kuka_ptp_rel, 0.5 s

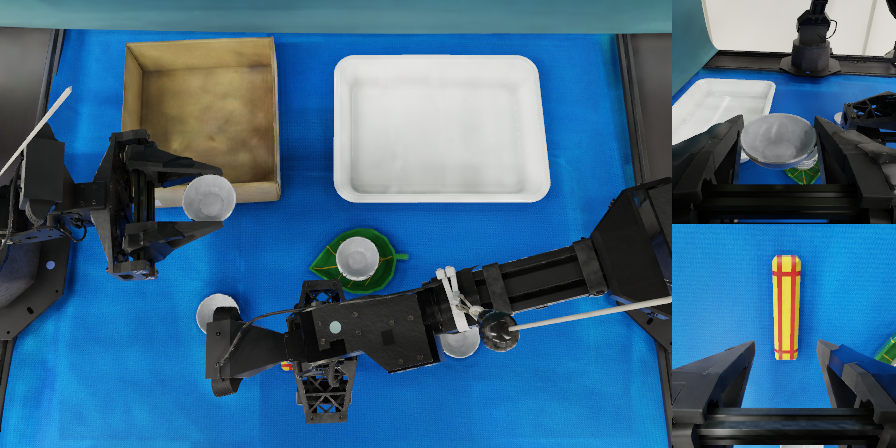R joints 13 33 -14 1 71 9, -118 17 58, -1 0 -100, 100 6 -1, 46. L joints 6 -25 75 0 -50 0, 32 138 211, 10 -99 -1, -99 -10 0, 53. Camera -167 5 798, 28 0 -96, 2 -100 0

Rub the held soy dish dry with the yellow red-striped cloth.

R: PTP_REL {A1 0.05, A2 0.26, A3 0.35, A4 0.00, A5 -0.62, A6 0.01}
R: GRIP(45.6)
L: GRIP(12.4)
